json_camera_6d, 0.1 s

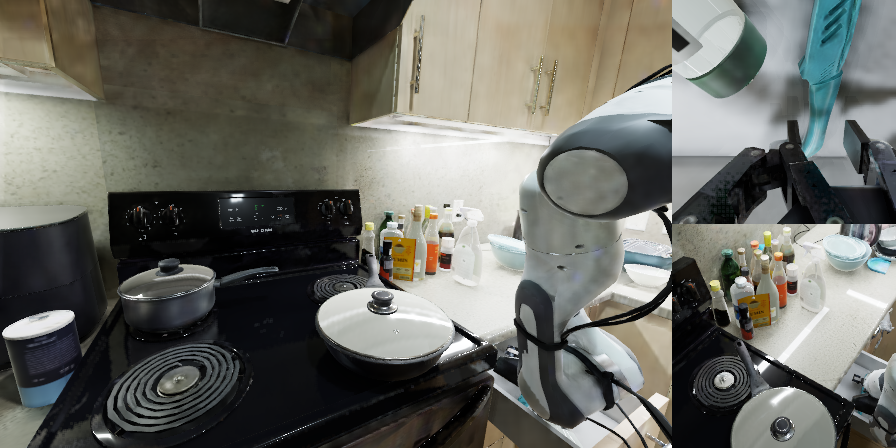R 505 402 691, 32 75 58, -64 -28 71, 37. Camera 365, 2 -98 -20
{"arm": {"position": [0.505, 0.402, 0.691], "rotation": [-0.699, 0.603, -0.386, -0.639, -0.284, 0.714], "gripper": 0.037}}

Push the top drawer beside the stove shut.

{"arm": {"position": [0.503, 0.347, 0.648], "rotation": [-0.667, 0.567, -0.482, -0.695, -0.241, 0.678], "gripper": 0.036}}
